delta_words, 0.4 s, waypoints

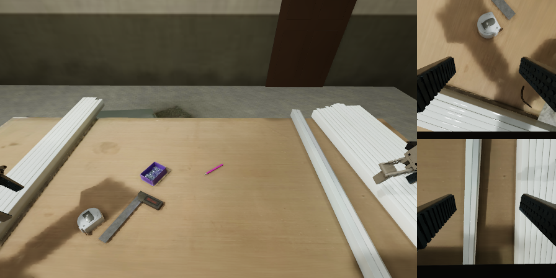R 473 406 326, 0 97 26, 100 0 1, 76. L -467 427 272, 32 94 12, 35 0 -94, 76. Base. Camera 586, 0 64 77, 100 0 0

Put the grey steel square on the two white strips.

R right 0 tipaway 0 L down 1 away 32 tipnear 1 cw 5 tipleft 6 B500500500
